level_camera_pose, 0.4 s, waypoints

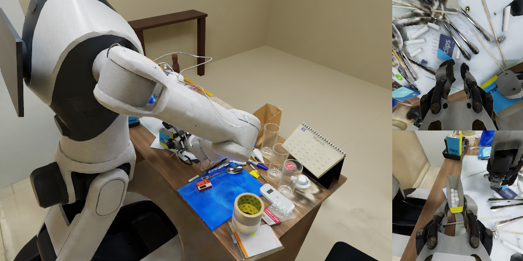R -123 727 875, -68 38 63, 68 0 73, 28. L -83 734 995, 34 94 6, 16 1 -99, 13. Camera 784, 0 61 79, 100 0 0
R469682469432538563568500573028 L479684499534594506516501401013

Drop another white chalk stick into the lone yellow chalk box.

R469682469432538563568500573024 L483690500534594501501501400015
